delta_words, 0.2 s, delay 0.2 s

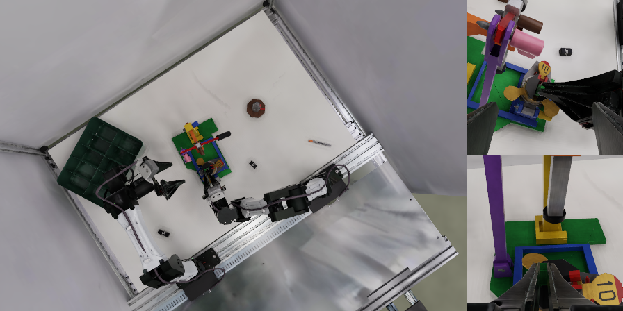R -103 1291 37, -41 -2 91, 91 -1 41, 8. L -196 1145 30, 80 28 53, 60 -36 -72, 75. Camera 1425, 0 100 8, 100 0 0

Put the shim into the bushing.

R left 2 down 10 ccw 1 close 8 L right 0 open 1
